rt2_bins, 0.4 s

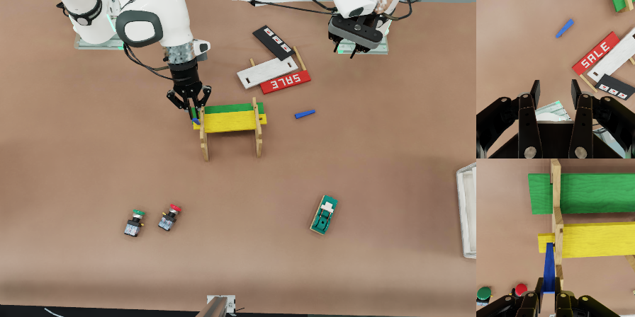R 439 -103 164, 51 11 -85, -8 99 8, 17. L 302 333 293, 0 0 -100, -44 -90 0, 46. Camera 891 38 1033, -34 -1 -94, -1 100 0

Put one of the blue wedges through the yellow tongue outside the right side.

0 114 127 124 131 90 127 254 128 128 128 128 128 128 123
